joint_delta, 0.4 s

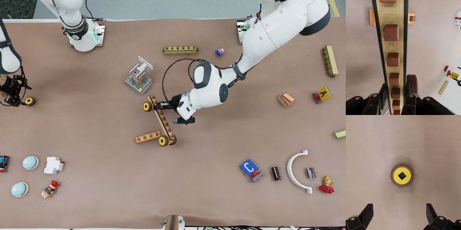R joints -26 7 -3 -143 6 147 61, 405 -740 83, -2 6 -100, -100 7 2, 86. L joints -5 47 -47 -105 -39 162 -11, 479 -55 116, -9 -76 -64, 28 -64 72, 31. Camera 861 37 1038, -35 -2 -94, -1 100 -2

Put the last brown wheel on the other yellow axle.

R499524481497484545553499 L500500500500500500500469
